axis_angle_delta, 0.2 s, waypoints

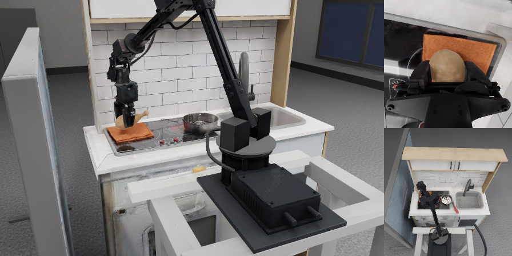R 340 157 107, -2 -1 -100, 97 23 -2, 44. Camera -466 283 391, 87 -34 -36, -36 -93 0

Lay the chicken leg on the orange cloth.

position: 0.1 0.5 -0.7; rotation: 0.13 -0.89 0.44 1.3; gripper: 0.0
